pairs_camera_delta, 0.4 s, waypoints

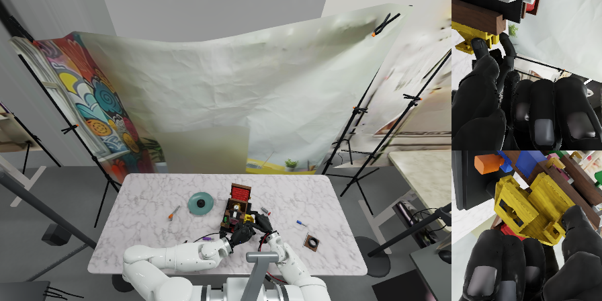R 135 401 1192, -97 -19 15, -24 70 -67, 29, tips 17 -133 209, 29 -158 195, 12 -122 113, 25 -126 115, 25 -115 98. L 101 408 1085, 19 1 98, 82 -56 -15, 23, tips -12 151 189, -1 171 193, -9 130 109, -4 127 98, 8 126 85. Camera 1320, 1 -69 -73

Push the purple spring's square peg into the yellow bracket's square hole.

R: position x=+1 y=+2 z=+2 rotation rx=-0.4 ry=+0.4 rz=-0.2 grip=+25 thumb thumb_x=-14 thumb_y=+12 thumb_z=+5 index index_x=-8 index_y=-16 index_z=+10 ring ring_x=+0 ring_y=+0 ring_z=+0 little little_x=+0 little_y=+0 little_z=+0 | L: position x=+0 y=+0 z=+0 rotation rx=+0.1 ry=+0.2 rz=+0.1 grip=+3 thumb thumb_x=+1 thumb_y=+0 thumb_z=+0 index index_x=+0 index_y=-1 index_z=+0
